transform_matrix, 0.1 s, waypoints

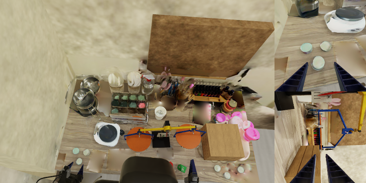R 254 -301 128, 100 2 0, 0 0 100, 24. L 204 342 45, 88 -16 -44, -17 -99 2, 61. Camera 31 14 1301, 48 1 -88, 7 -100 2
right matrix: -0.017 0.001 1.000 0.254 1.000 -0.004 0.017 -0.301 0.004 1.000 -0.001 0.128; gripper: 0.024
left matrix: 0.440 -0.171 0.881 0.204 -0.061 -0.985 -0.160 0.342 0.896 0.017 -0.444 0.045; gripper: 0.061

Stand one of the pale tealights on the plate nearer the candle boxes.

right matrix: -0.012 0.000 1.000 0.254 1.000 0.000 0.012 -0.301 0.000 1.000 0.000 0.128; gripper: 0.025
left matrix: 0.437 -0.173 0.883 0.203 -0.069 -0.985 -0.158 0.347 0.897 0.008 -0.442 0.042; gripper: 0.062
